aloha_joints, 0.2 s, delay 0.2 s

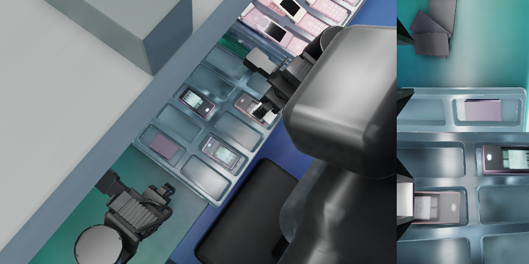R joints 23 -47 14 -135 -110 46 -73, 209 -179 68, 19 14 -97, -2 -99 -15, 41. L joints -50 73 -81 -123 138 34 51, 269 195 99, 0 -28 -96, -1 -96 28, 57. Camera 146 206 944, 18 -24 -95, -80 -60 0
[-0.870, 1.271, -1.412, -2.154, 2.409, 0.602, 0.896, 0.53, 0.406, -0.824, 0.250, -2.364, -1.921, 0.807, -1.267, 0.38]

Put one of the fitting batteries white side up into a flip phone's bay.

[-0.870, 1.065, -1.500, -2.146, 2.395, 0.434, 1.389, 0.54, 0.414, -0.857, 0.295, -2.376, -1.878, 0.765, -1.301, 0.33]
